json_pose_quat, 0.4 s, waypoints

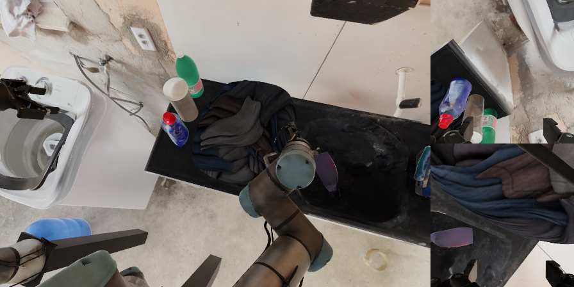R 655 -555 233, 51 -11 -85, 75 54 38, 87. L 550 209 409, 43 -26 -87, 53 85 1, 88. Camera 389 -446 960, 26 20 -94, 28 -95 -13
{"right": {"position": [0.655, -0.555, 0.233], "rotation": [0.258, 0.473, 0.839, 0.078], "gripper": 0.087}, "left": {"position": [0.550, 0.209, 0.409], "rotation": [0.249, 0.269, 0.928, -0.066], "gripper": 0.088}}

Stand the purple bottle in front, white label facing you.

{"right": {"position": [0.682, -0.689, 0.124], "rotation": [0.124, 0.694, 0.701, 0.104], "gripper": 0.088}, "left": {"gripper": 0.087}}
